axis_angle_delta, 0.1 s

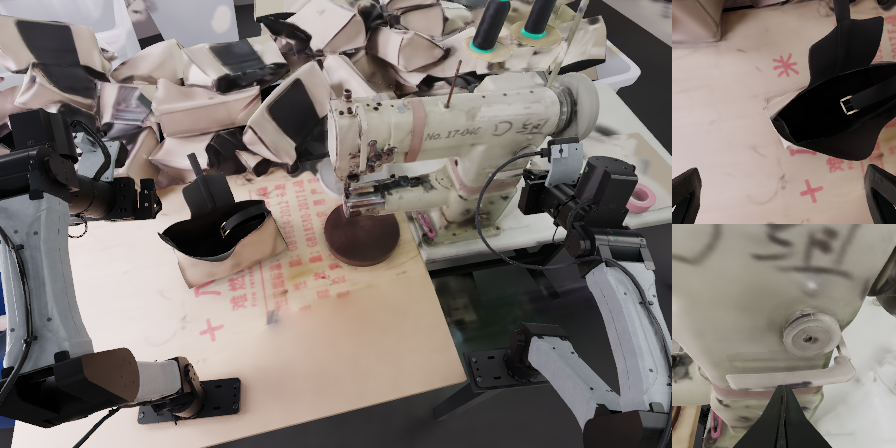R 296 -363 271, 92 3 -40, 4 -100 2, 0. L 276 381 304, 47 -2 -88, -2 -100 2, 98. Camera -152 44 850, 54 -4 -84, -10 -100 -2

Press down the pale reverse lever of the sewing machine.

right position: 0.4 0.9 -0.9; rotation: 0.38 -0.90 0.23 4.6
